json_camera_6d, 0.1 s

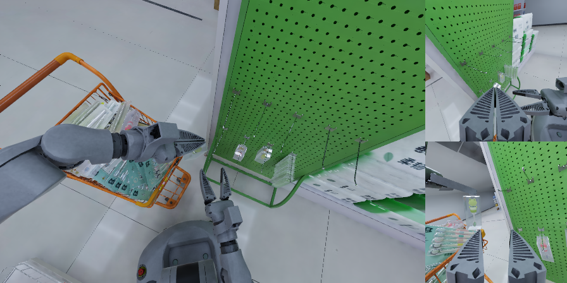R 0 120 666, -21 -86 46, 91 1 42, 80. L -39 1 559, 69 -3 73, 27 94 -22, 1. Base. Camera 1431, 8 -41 -91
{"right": {"position": [0.000, 0.120, 0.666], "rotation": [0.368, -0.509, -0.778, 0.906, 0.008, 0.423], "gripper": 0.080}, "left": {"position": [-0.039, 0.001, 0.559], "rotation": [0.674, -0.348, -0.651, 0.273, 0.937, -0.219], "gripper": 0.001}, "base": [0.000, 0.000, 0.000]}

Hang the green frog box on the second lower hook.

{"right": {"position": [-0.024, 0.107, 0.627], "rotation": [0.401, -0.483, -0.779, 0.871, -0.061, 0.487], "gripper": 0.080}, "left": {"position": [-0.039, 0.001, 0.559], "rotation": [0.674, -0.348, -0.651, 0.273, 0.937, -0.219], "gripper": 0.000}, "base": [0.000, 0.000, 0.000]}
